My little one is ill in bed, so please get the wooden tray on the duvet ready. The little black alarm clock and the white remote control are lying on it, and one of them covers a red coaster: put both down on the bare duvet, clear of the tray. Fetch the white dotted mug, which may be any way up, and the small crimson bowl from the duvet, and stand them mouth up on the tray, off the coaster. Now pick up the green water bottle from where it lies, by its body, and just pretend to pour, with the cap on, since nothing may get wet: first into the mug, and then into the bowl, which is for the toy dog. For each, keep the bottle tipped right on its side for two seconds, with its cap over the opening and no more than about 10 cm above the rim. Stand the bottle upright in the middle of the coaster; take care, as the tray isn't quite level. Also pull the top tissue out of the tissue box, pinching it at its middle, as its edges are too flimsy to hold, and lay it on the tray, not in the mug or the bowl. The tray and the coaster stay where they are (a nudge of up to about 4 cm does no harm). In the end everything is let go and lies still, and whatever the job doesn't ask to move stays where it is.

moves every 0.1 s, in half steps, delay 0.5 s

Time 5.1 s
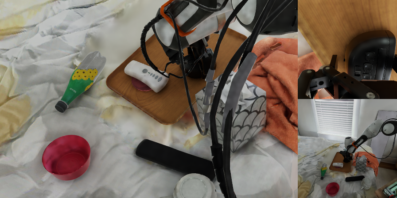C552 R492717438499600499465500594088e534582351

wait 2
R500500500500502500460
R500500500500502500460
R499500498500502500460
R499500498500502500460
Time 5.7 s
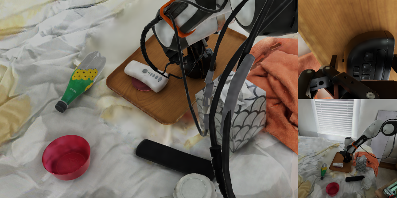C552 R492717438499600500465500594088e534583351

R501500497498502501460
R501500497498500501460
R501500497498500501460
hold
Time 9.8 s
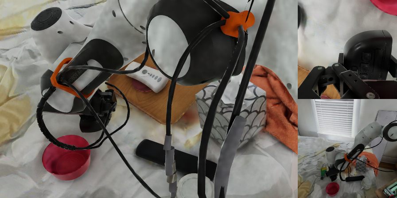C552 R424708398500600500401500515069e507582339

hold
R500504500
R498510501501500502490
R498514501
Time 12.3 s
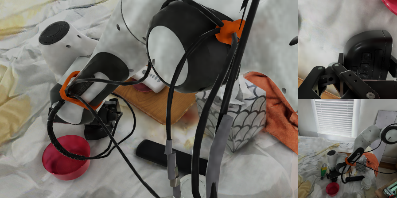C552 R424716398499600502401499513069e506587340

R500500500
hold
hold
R502504496
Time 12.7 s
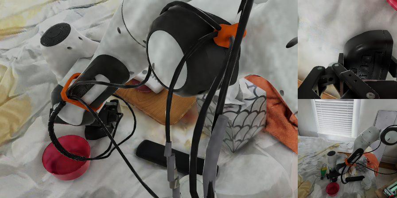C552 R424719398499600501401499513069e506588340

R502504496
R502504496500500500519
R502504496500500500519
R502504496500500500519
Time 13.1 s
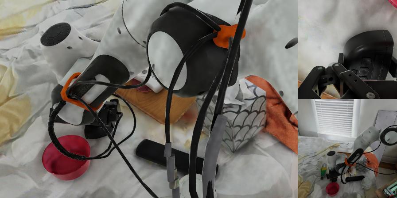C552 R424718399499600502401499513069e506589340

R501504497500500500513
R501502497
hold
hold
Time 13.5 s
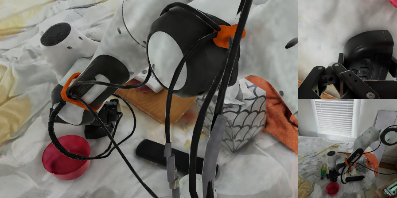C552 R424718399499600502401499513075e506589340

hold
hold
hold
hold
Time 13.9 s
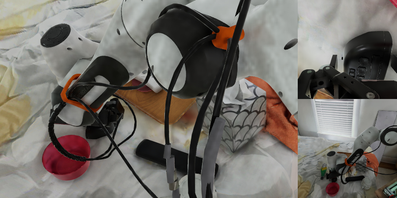C552 R424719398499600502401499513088e506589339

hold
R500476500
R502456499
R513416509500492500500
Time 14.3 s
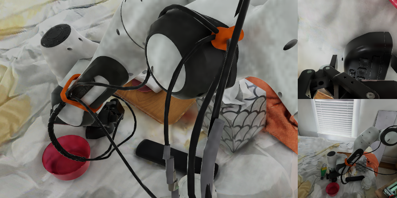C552 R424719398499600501401499513088e505589339

R525386517499482498500
R553394542498462497500
R575414559495446496500
R590448570493434497500
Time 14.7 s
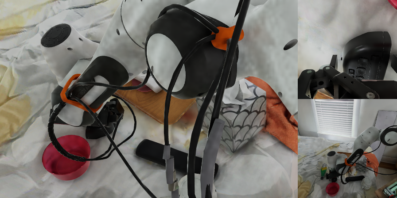C552 R423717398498600502401498513088e506586339

R595474577493428497500
R591488579493426497500
R583490582496424498500
R575488587499424498500
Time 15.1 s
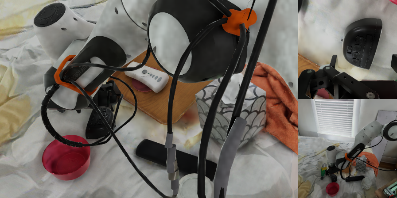C552 R427703405498600504400498497088e510580340

R570490595499424498500
R562500589501432497500
R554510584499440498500
R539528568500456500500
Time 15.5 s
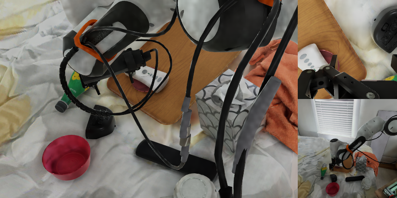C552 R440699415498600501406499466088e518577344

R527540554500468500500
R515542538500482500500
R508538528500490500500
R503526524
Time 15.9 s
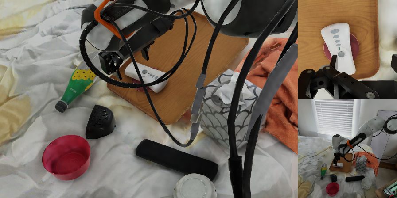C552 R452696428499600500428499431088e524579347

R502514522
R505506523
R504504521
R506504520
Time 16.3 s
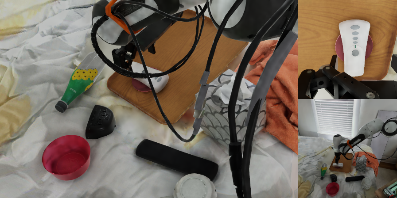C552 R455701432498600499438499422088e526584349

R507506519
R506506517
R506504513
R504502510
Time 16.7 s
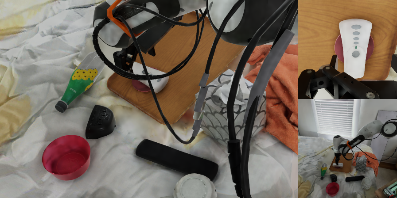C552 R455702432498600499438498421088e526587350

hold
hold
R498498497
R500498496
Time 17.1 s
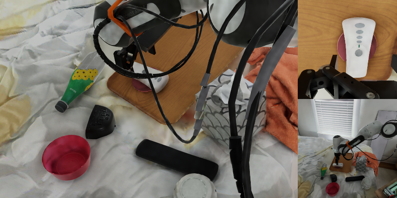C552 R455703434499600500439499421088e526588350

R501498497
hold
hold
hold
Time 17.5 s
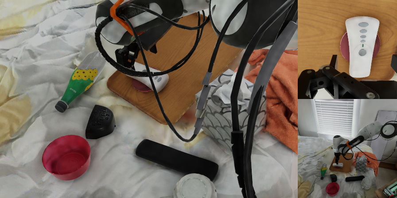C552 R455703435498600500438499421088e526590350

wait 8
R503498501
R503498501
R503518501502500496492
R502538499502500496492
R501558497502500496494
R496570500
R492570505503500501500
R489564512
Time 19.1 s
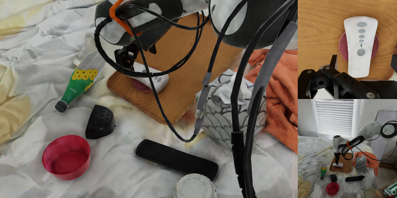C552 R455703435499600500438499421086e526590350

R485550517
R483538518505500504500
R483528518505500504500
R483522518505500504500
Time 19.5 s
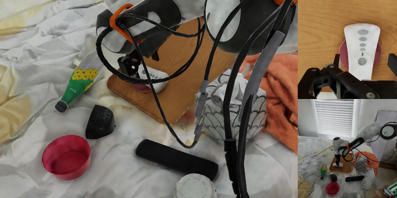C552 R457710432503600499438501421080e524592350

R485518517503500505500
R485518517503502505500
R486518516503502505500
R488518515
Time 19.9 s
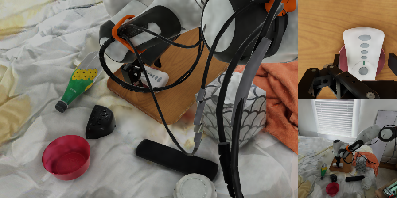C552 R458714432504600500439502421080e523595350

R489518512
R490514511
R493506507
R496500505
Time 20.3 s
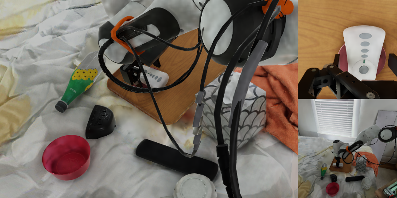C552 R457714433504600500439503421080e523596350

R498496501
R499494498
R501496497
R501496494
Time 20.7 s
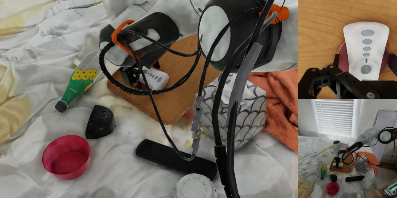C552 R456717434503600501438503422080e522599349

R501496494
R501496494
R502498496
R502498496
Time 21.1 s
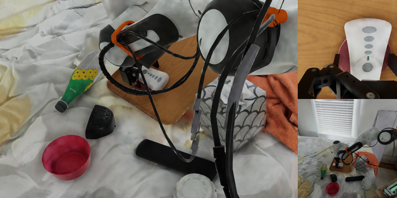C552 R455717434502600502438503421080e522600349

R502498496
R502498496
R502498496
R505498497
R505498497
R503496498
R503496498
R503496498
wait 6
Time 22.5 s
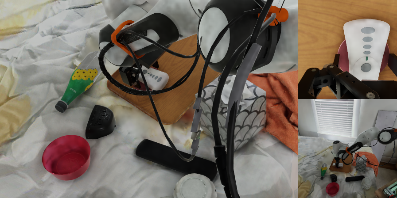C552 R456717434502600502438503421080e522599349

hold
hold
R499502503500500500460
R499502503500500500460
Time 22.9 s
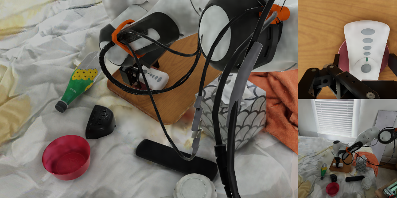C552 R456717434502600501438503421080e522599349

R499502503500500500460
R499502503500500500460
R499502503500500500460
R499502503500500500460
R499502503500500500460
R499502503500500500460
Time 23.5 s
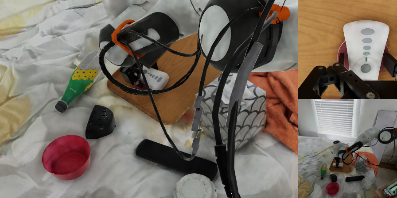C552 R456717434502600501438503421057e522599349

hold
hold
hold
hold
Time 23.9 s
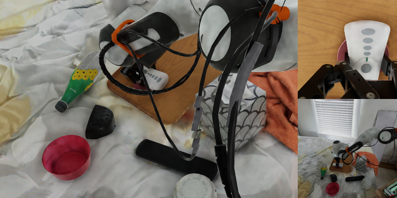C552 R456717434502600501438503421051e522599349

R498482501
R498462497
R493436471
R491412442497500502490
R489418391
R491432352
R494454321497506499490
R501470305498506497490
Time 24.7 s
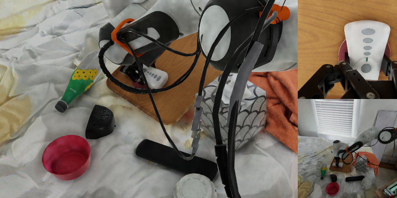C552 R455714435501600502439503421051e523596349

R508476300499506498490
R511476305501506497490
R511472310501506497490
R509470314503506498490
